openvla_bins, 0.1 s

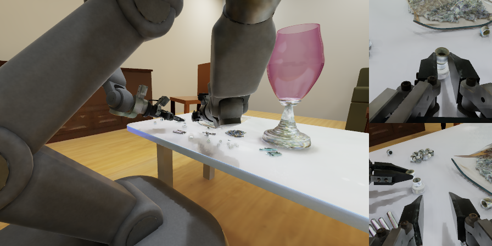R 52 -15 757, -23 12 97, 97 -6 24, 30. L -12 -14 832, 82 25 52, 48 20 -85, 14. Camera 217, 0 -97 -23

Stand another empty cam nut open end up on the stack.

128 128 128 128 128 128 83 129 128 129 128 128 128 27
